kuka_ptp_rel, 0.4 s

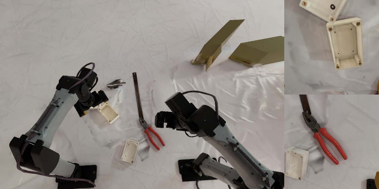R joints 37 72 77 -79 -3 45, 189 -155 217, 19 21 -96, -10 -97 -23, 94. L joints -19 100 91 -79 3 -50, 304 196 154, 1 -4 -100, 51 -86 4, 94. Camera 42 -28 886, 39 -2 -92, -6 -100 0

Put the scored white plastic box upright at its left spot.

R: PTP_REL {A1 10.41, A2 5.29, A3 -0.57, A4 3.09, A5 0.53, A6 12.41}
L: PTP_REL {A1 -3.78, A2 6.79, A3 3.87, A4 -0.38, A5 -0.61, A6 -8.84}
